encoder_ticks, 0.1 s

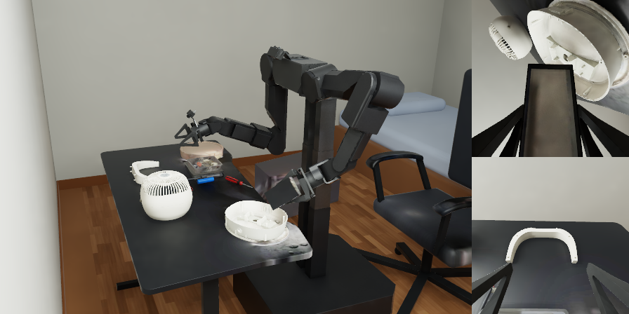R joints 3 6 -3 -114 -4 0 41, 438 -240 141, 94 -3 -34, -2 -100 3, 99. L joints -13 -98 -61 110 -56 32 -34, 252 421 138, 85 -26 -45, -22 61 -76, 65. Camera 908 1746 802, -32 -88 -34, -94 35 0
2079,2114,2019,751,1998,2045,2520,99,1906,933,1359,3296,1411,2407,1667,65

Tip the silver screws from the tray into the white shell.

2082,2111,2021,751,2002,2043,2518,99,1907,879,1390,3320,1532,2396,1800,54
